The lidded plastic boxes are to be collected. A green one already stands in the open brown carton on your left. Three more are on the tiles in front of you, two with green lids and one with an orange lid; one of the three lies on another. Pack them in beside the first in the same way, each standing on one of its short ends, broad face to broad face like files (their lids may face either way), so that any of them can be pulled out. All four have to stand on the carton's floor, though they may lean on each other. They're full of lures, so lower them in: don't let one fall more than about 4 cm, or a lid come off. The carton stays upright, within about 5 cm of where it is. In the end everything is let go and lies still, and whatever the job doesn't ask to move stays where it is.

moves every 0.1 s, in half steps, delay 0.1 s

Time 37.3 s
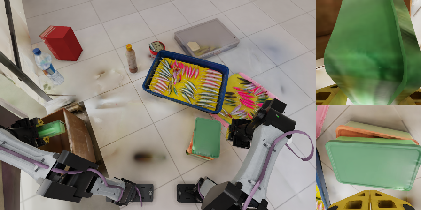C563 R570670301483596521478517404000 L398657301507588547466458584042

L519498503502498494490
L517498502
L516498501503498497490
L514498499
L513498501501498499490
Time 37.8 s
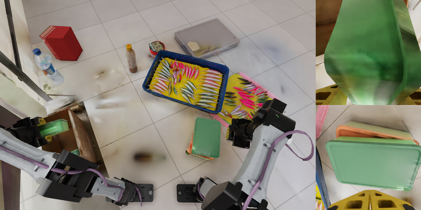C563 R570670301483596521478518404000 L400658302510587549464457583042

L513502498503500497490
L511508499507500495490
L511510499508502494490
L510512498510504495490
L510510498511504497490
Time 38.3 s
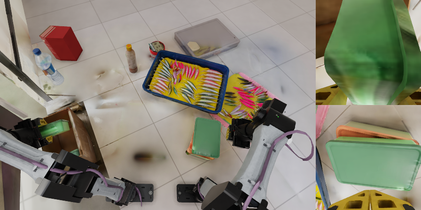C563 R570670301483596521478518404000 L399659302512585551464456582042

L511514499511506494490
L508512500511506494490
L506510500511506494490
L503514500511506494490
L506516500507504493490
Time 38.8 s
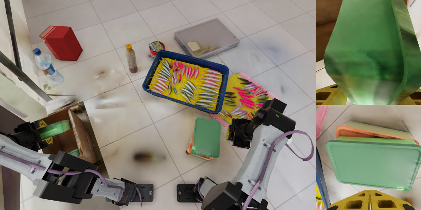C563 R570670301483596521478518404000 L399661301513582556466451580042

L509516502504502493490
L510516504502502491490
L510514504502502491490
L510512504502502491490
L510512504501500490490
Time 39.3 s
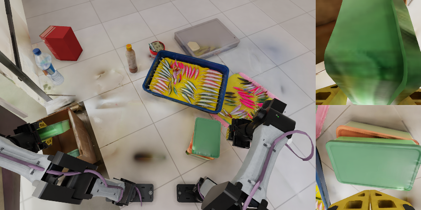C563 R570670301483596521478518404000 L399661301513581557467450580042

L509512502501500490490
L509512502501500490490
L509512502501500490490
L509512502500500492490
L509512502500500492490
L510512501500500492490
L510510501500500492490
L510510501500500492490
L510510501500500492490
L510510501500500492490
L510510501500500492490
L510510501501500493490
L508508500500500494490
L506504500
hold
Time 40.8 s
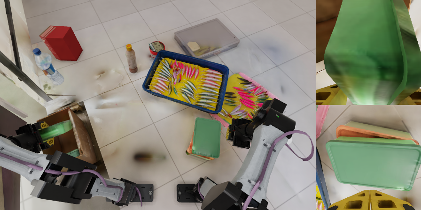C563 R570670301483596521478518404000 L399663302516581557466450580042

hold
L503506497495498493490
L502514494489496488490
L497526492482494484490
L488534489476492484490
L484540488471494488490
L484544488468494488490
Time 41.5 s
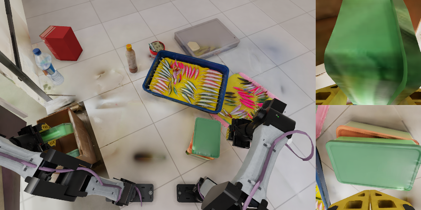C563 R570670301483596521478518404000 L398669301523583552459460582042

L491552489465498488490
L495558488464498487490
L498562485462498485490
L499562483464498487490
L502546483470498489490
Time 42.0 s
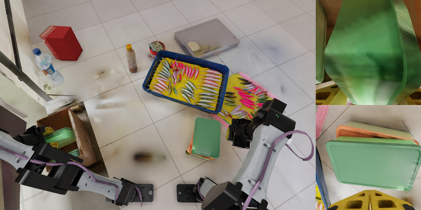C563 R570670301483596521478518404000 L396678301529588538457476587042

L506558481471498485490
L509566481469498481490
L509572481468500479490
L510578480469500478490
L511578475470498476490
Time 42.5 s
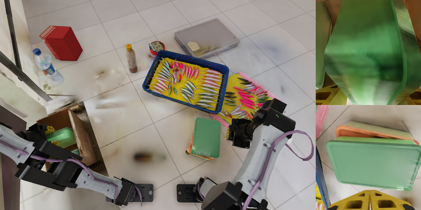C563 R570670301483596521478518404000 L397681303530590531459483590042

L500500500500500500490
L500500500500500500490
hold
hold
hold
